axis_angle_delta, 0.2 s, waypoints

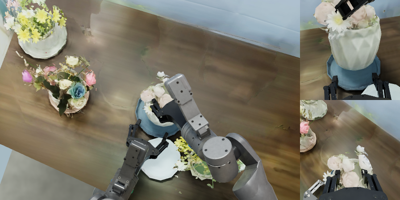R 394 17 143, 62 49 -61, 62 -78 0, 45. L 330 39 31, 89 -32 -31, -34 -94 0, 72. Camera 124 20 1152, 25 3 -97, 11 -99 0

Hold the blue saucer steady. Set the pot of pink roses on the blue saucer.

right position: -0.3 0.6 -1.1; rotation: -0.34 0.11 0.93 0.8; gripper: 0.0
left position: 0.0 0.0 0.0
